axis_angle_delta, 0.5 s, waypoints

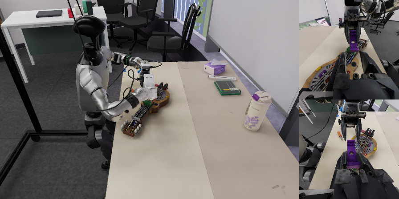R 257 -22 130, -10 85 -52, 99 9 -4, 22. L 254 34 129, 8 -97 -23, -100 -9 4, 33. Camera 257 -963 768, 1 81 -59, 100 -2 0

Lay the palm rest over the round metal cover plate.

right gripper: 0.7
left position: -0.3 3.1 0.8; rotation: -0.87 0.48 0.13 0.7; gripper: 3.3
